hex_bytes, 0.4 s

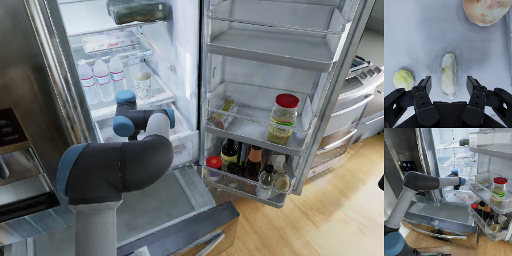R -253 860 886, 0 100 0, 22 0 -98, 56. Camera 1172, 0 63 77, 100 0 0

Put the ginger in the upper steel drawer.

805802844807801809A03
